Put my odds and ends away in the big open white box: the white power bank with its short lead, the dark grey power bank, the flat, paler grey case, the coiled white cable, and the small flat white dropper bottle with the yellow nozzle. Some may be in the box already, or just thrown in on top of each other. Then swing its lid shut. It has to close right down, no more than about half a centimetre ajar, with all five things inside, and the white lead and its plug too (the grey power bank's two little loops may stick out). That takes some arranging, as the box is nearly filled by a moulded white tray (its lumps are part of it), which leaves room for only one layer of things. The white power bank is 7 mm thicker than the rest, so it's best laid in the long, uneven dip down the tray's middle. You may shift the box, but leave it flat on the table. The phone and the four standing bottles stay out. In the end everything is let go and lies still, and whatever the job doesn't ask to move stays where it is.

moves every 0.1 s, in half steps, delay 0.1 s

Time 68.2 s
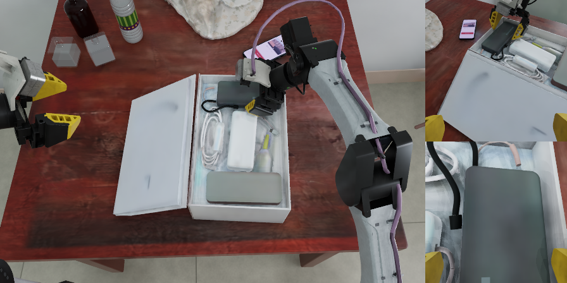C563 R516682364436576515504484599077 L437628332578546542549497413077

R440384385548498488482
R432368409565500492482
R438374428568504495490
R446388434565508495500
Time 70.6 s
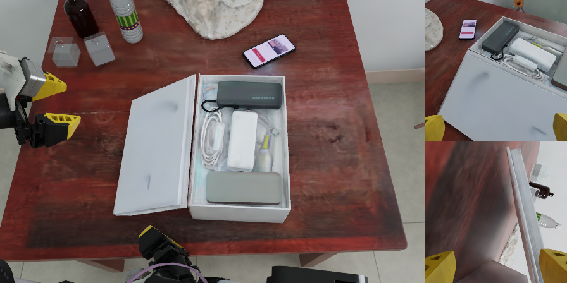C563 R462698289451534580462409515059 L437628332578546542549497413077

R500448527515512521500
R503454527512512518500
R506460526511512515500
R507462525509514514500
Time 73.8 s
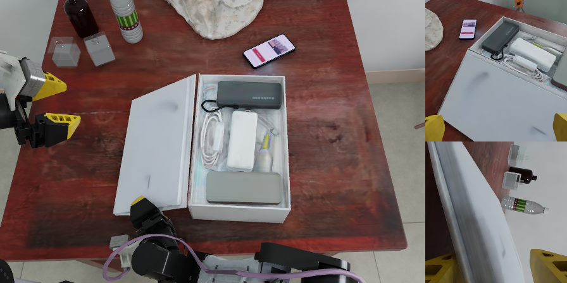C563 R455692306455525586475404515046 L437628332578546542549497413077

R463412503473508555500
R476386500471512565500
R495370496469514571500
R510360497468514575500
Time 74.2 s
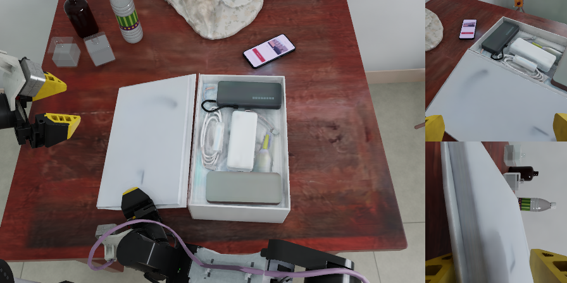C563 R451681307454526585498404529046 L437628332578546542549497413077

R525370496467516577500
R536384498466518574500
R543404499463518572500
R548416498463518569500
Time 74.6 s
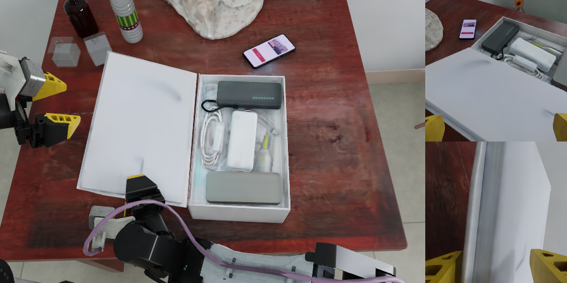C563 R456663306452525584532416543046 L437628332578546542549497413077

R558428498463520569500
R567440499463520569500
R573456501462522566500
R575466502462522566500
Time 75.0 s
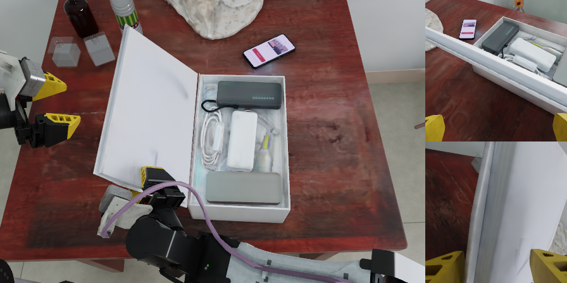C563 R467649305452524584564444552046 L437628332578546542549497413077

R578476502462522564500
R580486501462520564500
R583496501460520562500
R582502500458520561500
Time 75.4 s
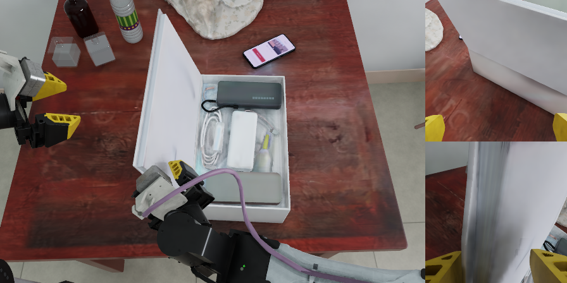C563 R480644304453524585582478552046 L437628332578546542549497413077

R580510498455518559500
R580520496453516555500
R581536494448516551500
R580546491448514549500
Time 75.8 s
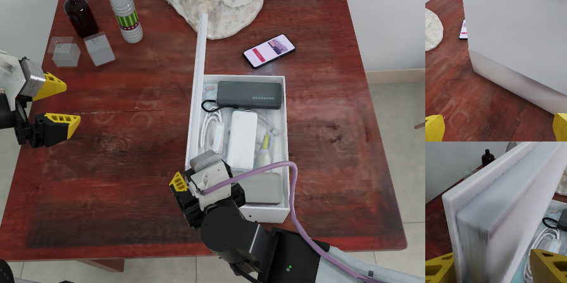C563 R492641305453526584588511546046 L437628332578546542549497413077

R581562490445514546500
R585574487444514544500
R587586486442514542500
R586594483441512541500
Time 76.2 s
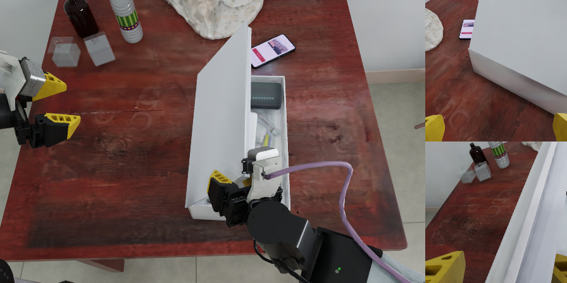C563 R511647304453535581584547528046 L437628332578546542549497413077

R583612484439512537500
R577624482438510534500
R549618483449508527500
R524604483460506521500
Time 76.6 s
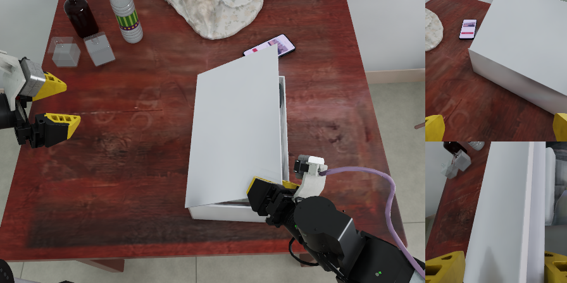C563 R525661303454546576576565506046 L437628332578546542549497413077

R503586485471504516500
R498572489479504515500
R492550487488502513500
R489532485493500513500
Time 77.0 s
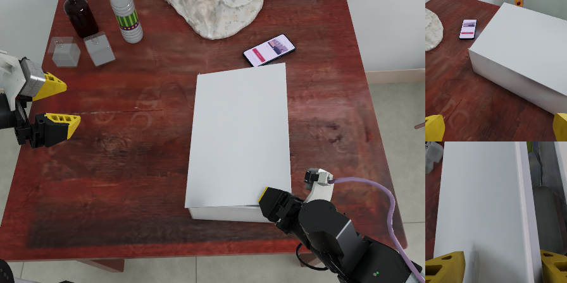C563 R528674301457555571573568492046 L437628332578546542549497413077

R488516479497500510500
R486510475501498508500
R486510468502496504500
R490514463
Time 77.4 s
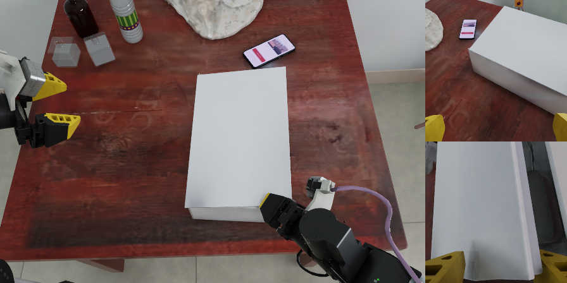C563 R527675298454553571569572491046 L437628332578546542549497413077

R497512453
R509514447
R520504431504496478525
R527496418505488462525
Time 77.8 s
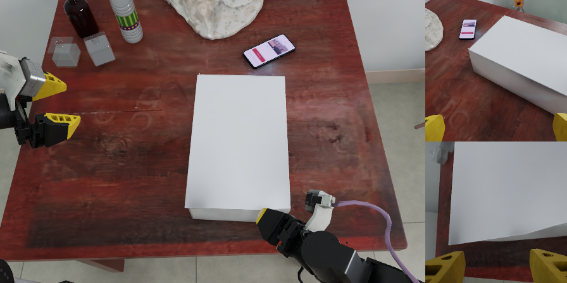C563 R524671285446550568567574499063 L437628332578546542549497413077

R530486423509486453513
R532472435515486452500
R535488458515494454500
R536504474513498458500
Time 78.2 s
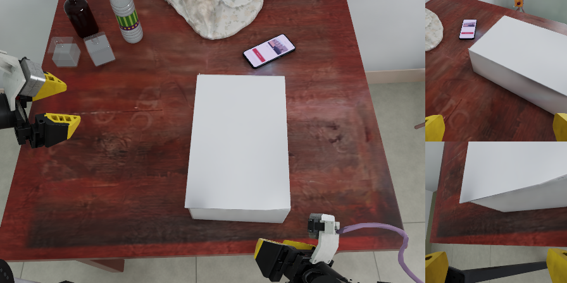C563 R525663273444554563575565511070 L437628332578546542549497413077

R532518496510506465500
R525518506509506474500
R519516508508506481500
R511510508508504486500
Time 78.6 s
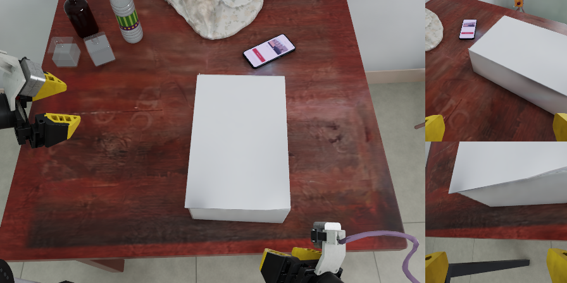C563 R528664272449557564581558511070 L437628332578546542549497413077

R507508507507504487500
R505508506507502490500
R502506504506502492500
R502502501504500495500
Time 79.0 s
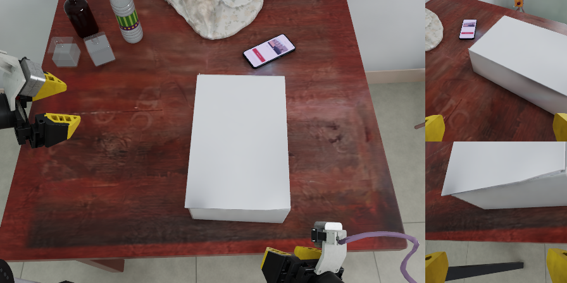C563 R529665273452558566583555511070 L437628332578546542549497413077

hold
hold
hold
hold
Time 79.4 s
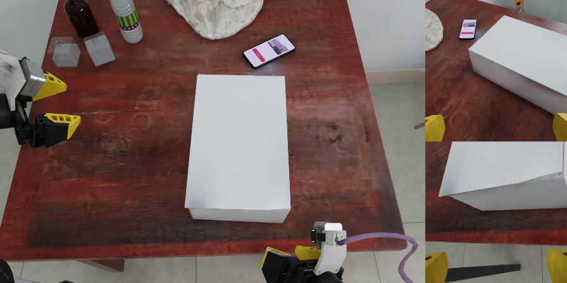C563 R529665273453558567583554511070 L437628332578546542549497413077

hold
hold
hold
hold
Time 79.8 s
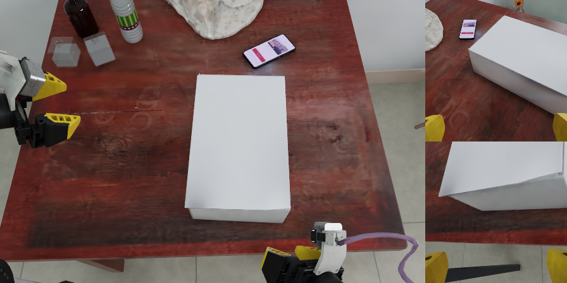C563 R529665273453558567583554512070 L437628332578546542549497413077

hold
hold
hold
hold
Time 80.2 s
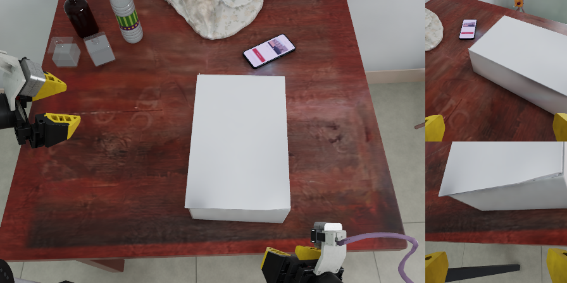C563 R529665273453558567584554512070 L437628332578546542549497413077

hold
hold
hold
hold
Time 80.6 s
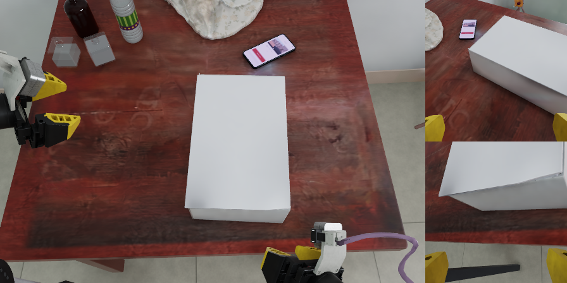C563 R529665273453558567584554512070 L437628332578546542549497413077

done
